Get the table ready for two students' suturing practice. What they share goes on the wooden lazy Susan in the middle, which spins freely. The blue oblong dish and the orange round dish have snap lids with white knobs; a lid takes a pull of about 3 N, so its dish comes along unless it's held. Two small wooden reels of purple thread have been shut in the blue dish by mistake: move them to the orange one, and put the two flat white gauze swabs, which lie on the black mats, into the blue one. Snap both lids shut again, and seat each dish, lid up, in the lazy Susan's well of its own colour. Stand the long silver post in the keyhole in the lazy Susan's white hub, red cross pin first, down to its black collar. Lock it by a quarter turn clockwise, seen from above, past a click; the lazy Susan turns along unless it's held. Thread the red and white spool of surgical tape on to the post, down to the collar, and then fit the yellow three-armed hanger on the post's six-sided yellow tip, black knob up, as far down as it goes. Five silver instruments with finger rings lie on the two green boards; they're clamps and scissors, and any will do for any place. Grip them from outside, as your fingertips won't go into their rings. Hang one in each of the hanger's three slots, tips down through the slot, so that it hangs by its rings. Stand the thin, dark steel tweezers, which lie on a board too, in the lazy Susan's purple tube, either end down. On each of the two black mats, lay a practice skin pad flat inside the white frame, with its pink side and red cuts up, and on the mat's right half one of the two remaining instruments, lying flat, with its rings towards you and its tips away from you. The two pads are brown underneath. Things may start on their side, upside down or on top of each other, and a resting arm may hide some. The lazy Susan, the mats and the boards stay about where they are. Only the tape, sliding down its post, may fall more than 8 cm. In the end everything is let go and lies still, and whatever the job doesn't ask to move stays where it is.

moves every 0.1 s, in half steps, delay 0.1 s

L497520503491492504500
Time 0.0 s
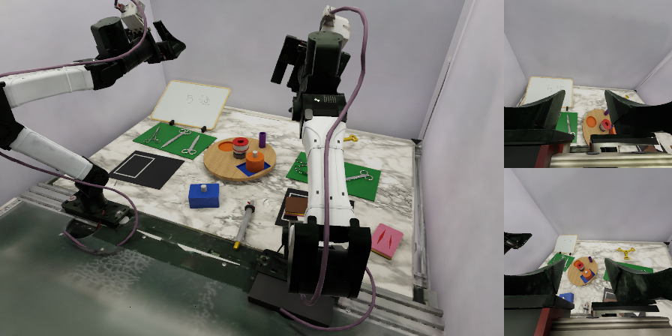C535 R529561435499495600596527502088 L442563500545484588584477452088

L495540509482482510500
L507562501471478514494
L525574492463478515494
L540570481463482515495
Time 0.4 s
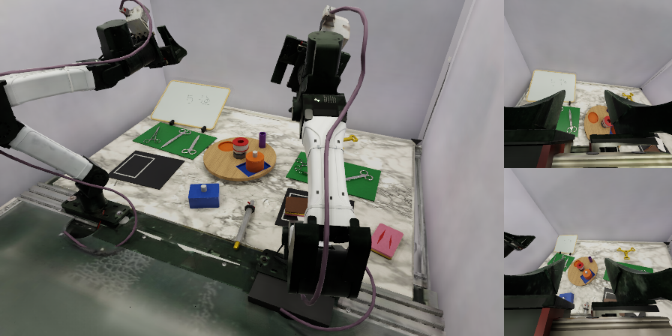C535 R529561435499495600596527502088 L443570500541494591588478458085

L541556479466484512500
L538542478471484508500
L538542478471484508500
L542546476472484510500
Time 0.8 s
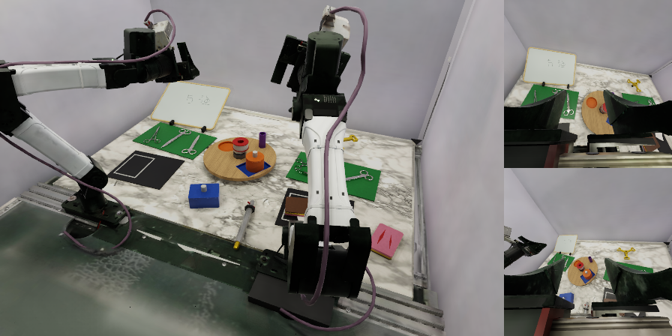C535 R529561435499495600596527502088 L452583496537515592592480466082

L546548476470486510500
L530528483479488507500
L528530484479488507500
L529532481479486507500
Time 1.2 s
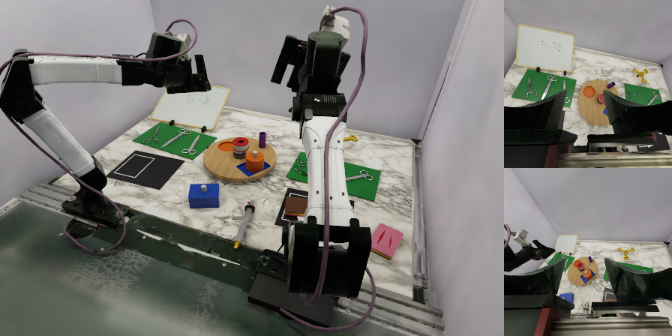C535 R529561435499495600596527502088 L459594493532532589594483472082

L546540474475488508500
L535528481481490506500
L531534481480490508500
L531534481480488508500
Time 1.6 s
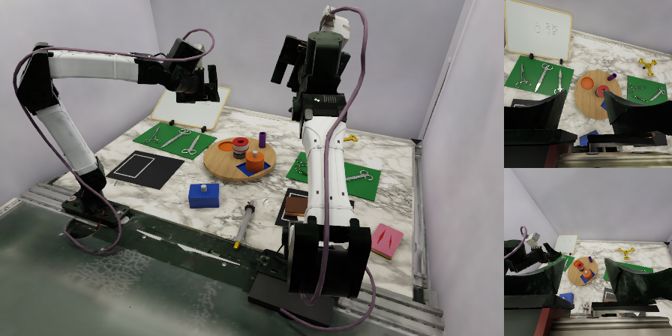C535 R529561435499495600596527502088 L466603490528545585596486476082

L546540476476488510500
L537530480482490508500
L533538480480490510500
L534538477480490510500
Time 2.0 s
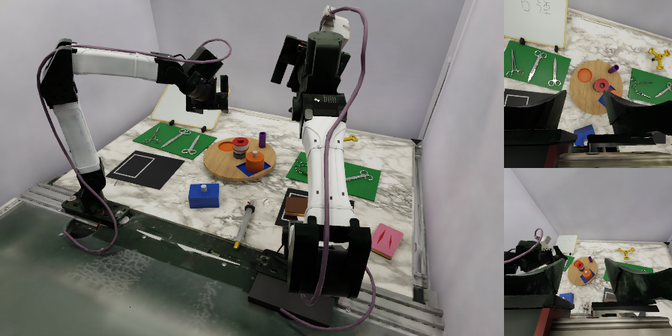C535 R529561435499495600596527502088 L472611488522556580598490481082

L550542475476490510500
L544536475480494508500
L542542476480494508500
L545542479479494507500
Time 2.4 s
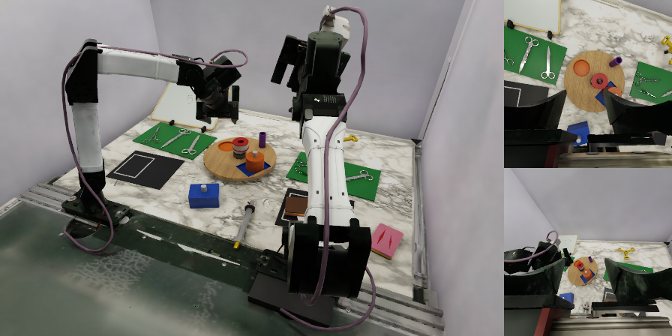C535 R529561435499495600596527502088 L478620486515566574599494486082

L561544481479494507500
L565554484481496506500
L554556484483496507500
L542544487487496505500
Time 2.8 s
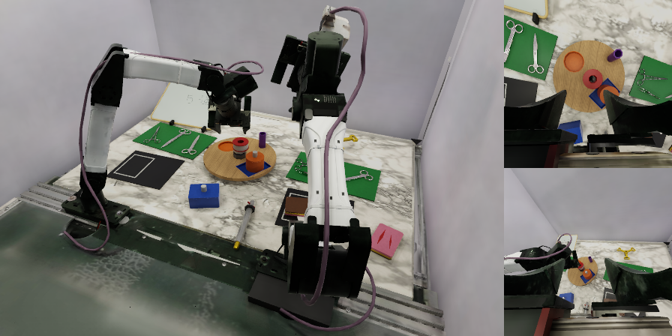C535 R529561435499495600596527502088 L487629485510573568599497489082

L531518491492498501500
L525508498
L520504502498498496500
L522508506
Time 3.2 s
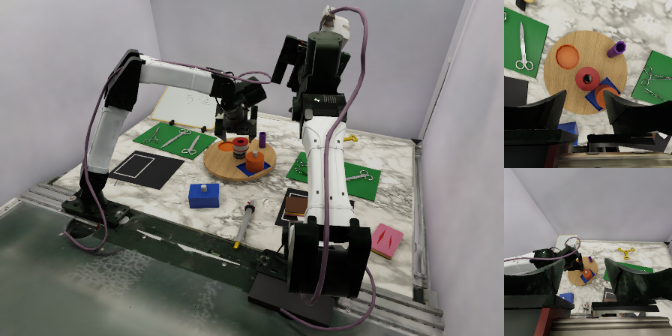C535 R529561435499495600596527502088 L490636484507577564600499490082

L520504507
L514502507499498498500
L509498507
L506498508501498497500
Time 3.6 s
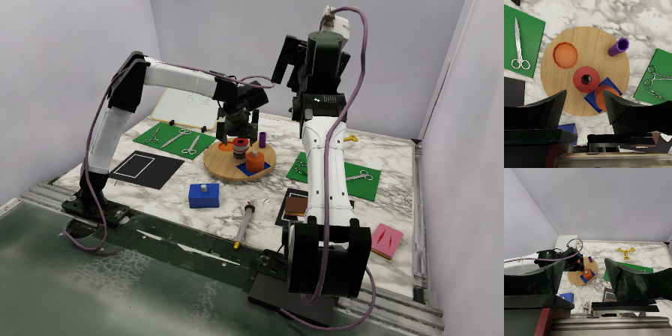C535 R529561435499495600596527502088 L491639484506578563600501490082

L505500507
L504494505
L502488504503498501500
L502488504
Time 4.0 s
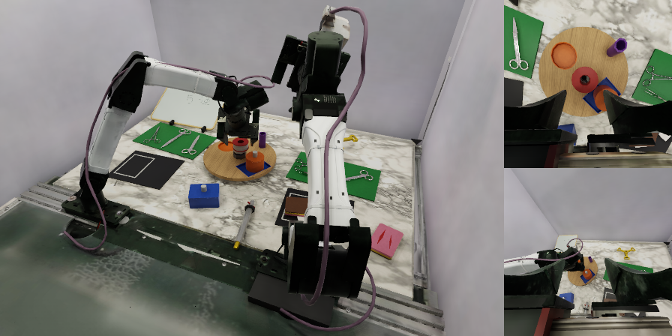C535 R529561435499495600596527502088 L492639484507577563600500490082

L500488504
L500488506
L500488506
L500488506
L500488506
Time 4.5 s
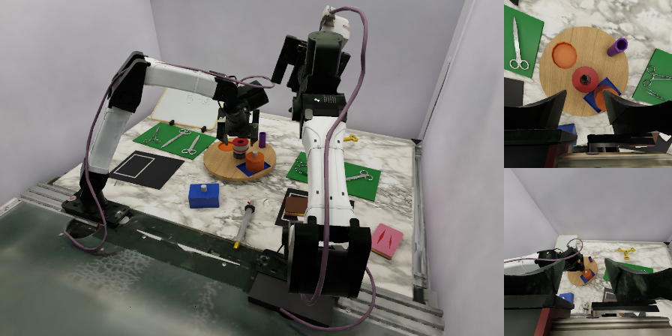C535 R529561435499495600596527502088 L491639484506578563600500490082

L500488506
L500492504
L497496503
L497500503
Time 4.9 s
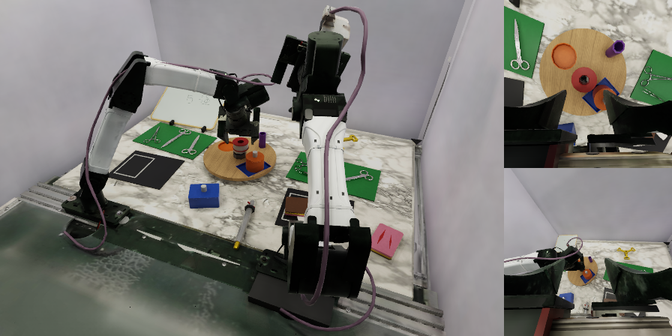C535 R529561435499495600596527502088 L492638485506577563600499490082

L497500503
hold
hold
hold
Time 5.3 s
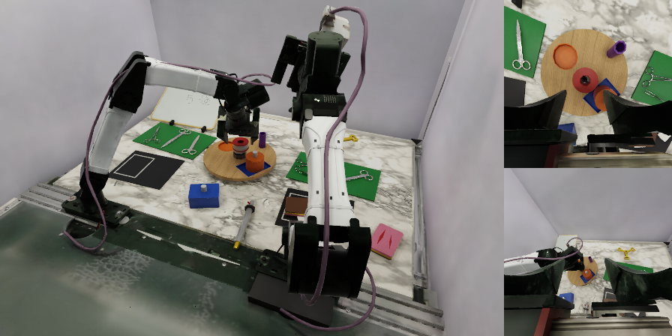C535 R529561435499495600596527502088 L492638485505577563600500491082

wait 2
L506508508503500497500
L511518517
L512530528506500498500
L506542530
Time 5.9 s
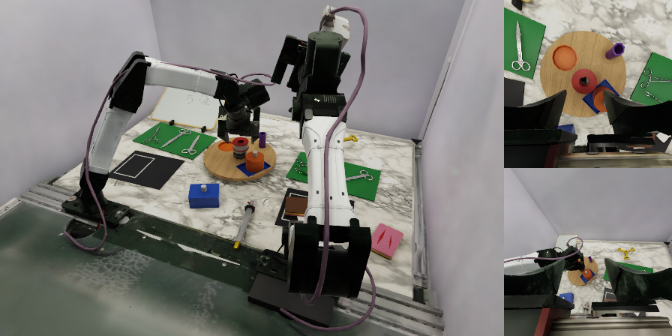C535 R529561435499495600596527502088 L493638486506576564600499491082

L501540528
L496536521502502504500
L494536516500502506500
L491538510499504507500
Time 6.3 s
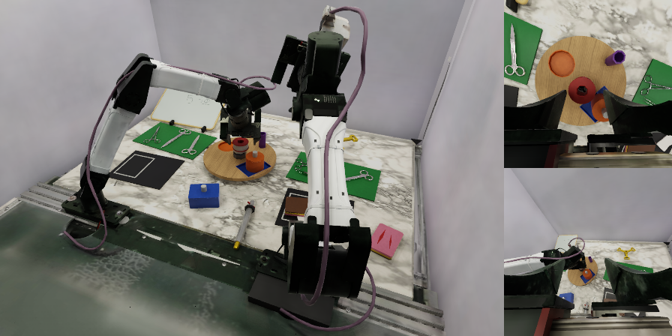C535 R529561435499495600596527502088 L494642490506575566600498493082

L490536508499504507500
L490530506498504505500
L489530505496504506500
L491522499498504505500
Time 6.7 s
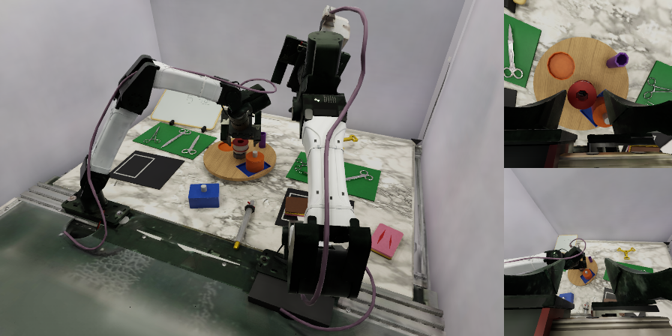C535 R529561435499495600596527502088 L494644491505575566600499493082

L492516497497504503500
L493514494
L493514494
L493514494
L493514494
L493514494
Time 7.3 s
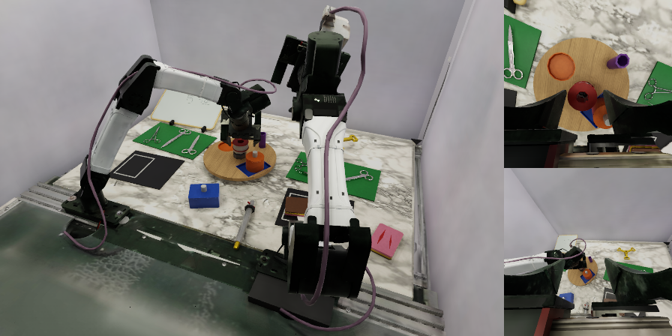C535 R529561435499495600596527502088 L493644492505575566600499493082

L493512494
L498504496
hold
L504494498
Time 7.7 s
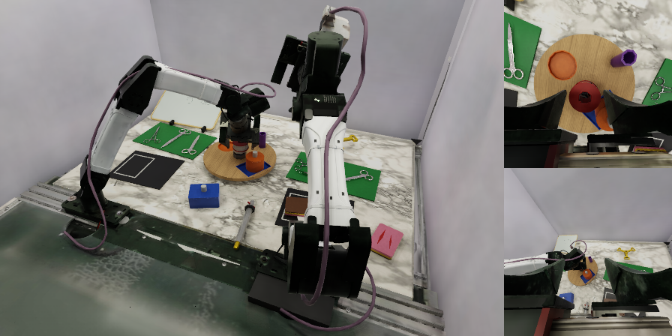C535 R529561435499495600596527502088 L492647491504576565600502492082

L502494499
L502494499
L500494500
L500494500
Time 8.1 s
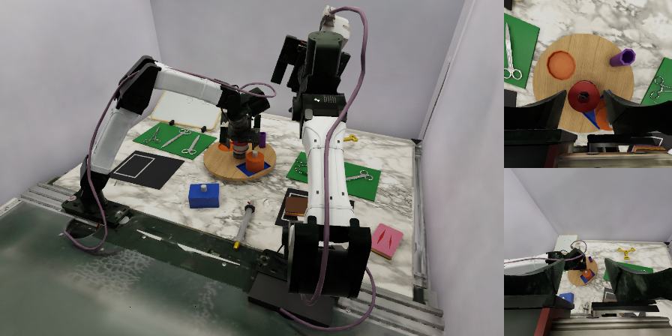C535 R529561435499495600596527502088 L493647491505576565600501491082

L500494500
L500494500
L500494500
L500494500500498500460
L500494500500498500460
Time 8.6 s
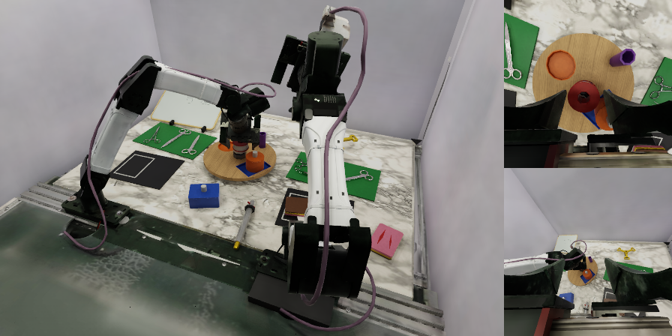C535 R529561435499495600596527502088 L493647491505576565600501491076

L500494500500498500460
L500494500500500500460
L501494502502500499460
L503494501502500499460
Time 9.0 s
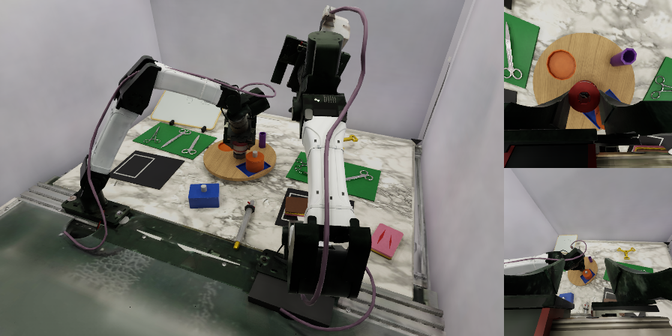C535 R529561435499495600596527502088 L492647491505576564600501491056

L503494501
L501494502
L501494502
L501494502
L503494501
L503494501
L501494502
L501494502
L501494502
L503494501
L501494502
L502496504
L502496504
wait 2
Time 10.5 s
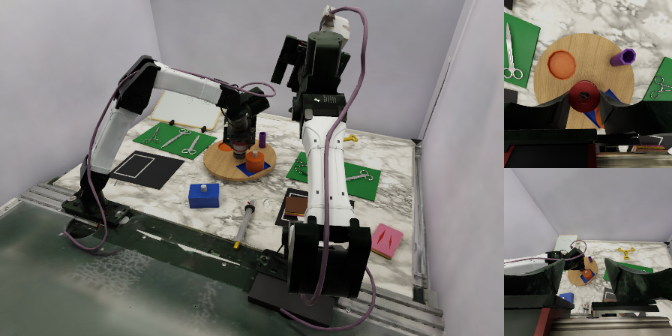C535 R529561435499495600596527502088 L492646491505576565600501491056

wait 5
R485516495494486492500 L494494496497500503490
R470532491491472484500 L486484493496500506490
R469558489483460475500 L480468489494500507490
R477580486478456468500 L475456487493500509490
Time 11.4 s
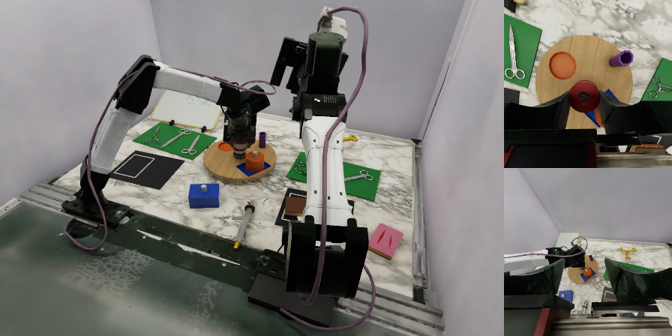C535 R528563435493497600597524507088 L492645491504576565600502491056

R485592485475454467500 L475434487494502507490
R485596485475452467500 L478418488496502502490
R484582487478458474500 L478428488
R486580486479460476500 L468432481497502499490
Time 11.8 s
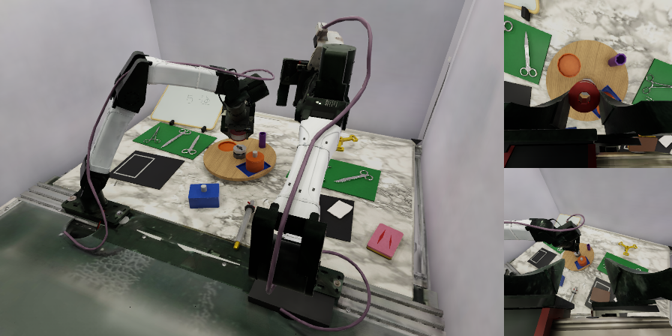C535 R529575433479510597597511520088 L491634490504576565600502491056

R487580484479462476500 L460436478499502498490
R491570484483468479500 L460452476
R495570483482466477500 L444462469503502497490
R496572480480464474500 L428482463504502494490
